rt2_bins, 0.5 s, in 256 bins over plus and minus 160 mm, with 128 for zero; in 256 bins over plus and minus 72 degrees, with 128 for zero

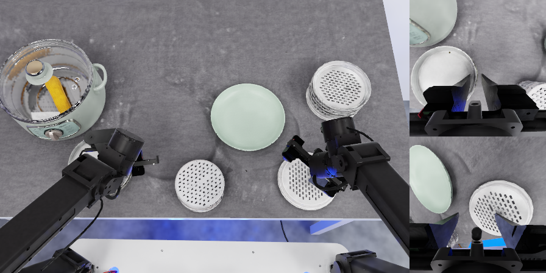R 248 -218 49, 21 30 -93, -55 -75 -37, 85. L 264 205 72, 46 6 -89, 12 -99 -1, 25. Camera -1 -3 884, 37 2 -93, 0 -100 -2

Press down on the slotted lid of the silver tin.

0 130 130 134 130 127 129 1 128 128 127 128 128 128 255
